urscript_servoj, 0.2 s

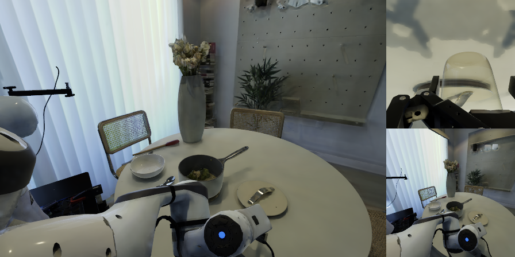R joints -92 83 51 -107 -41 170 -60, 590 -304 38, 64 30 -71, -41 91 2, 83. Camera 190 -574 603, 53 75 -40, 81 -58 -1
servoj([-1.6044, 1.4445, 0.8904, -1.8670, -0.7107, 2.9675, -1.0539])
rq_move(1)

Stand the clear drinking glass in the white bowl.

servoj([-1.5598, 1.4673, 0.8668, -1.8224, -0.7127, 3.0021, -1.0427])
